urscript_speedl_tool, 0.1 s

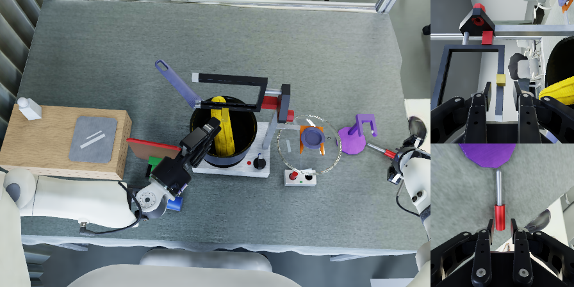R 504 950 324, 24 87 43, 42 -49 76, 29. L -1 716 311, 63 -6 77, 4 100 5, 33. Camera 988, 0 93 36, 100 0 0

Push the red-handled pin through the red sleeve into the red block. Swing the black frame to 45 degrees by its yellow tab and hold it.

speedl(in_tool([-0.008, 0.007, 0.023, 0.00, 0.00, 0.00]), a=5) # right
rq_move(168) # right
speedl(in_tool([-0.006, 0.012, 0.038, 0.00, 0.00, 0.00]), a=5) # left
rq_move(156) # left
